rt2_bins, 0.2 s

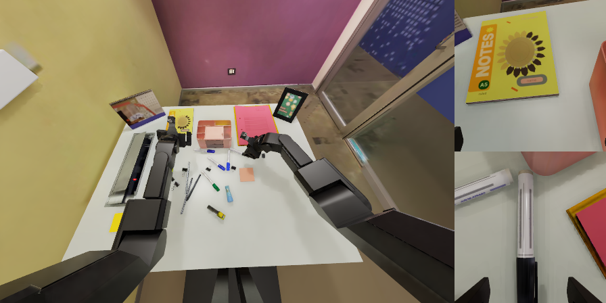R 570 -78 55, 23 45 -86, 90 -43 1, 53. L 615 278 151, 84 11 -53, 3 -99 -16, 100. Base. Camera 219 26 660, 50 1 -87, 0 -100 0

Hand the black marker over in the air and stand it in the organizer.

0 122 128 104 128 130 128 118 128 128 128 128 128 128 2 128 128 128
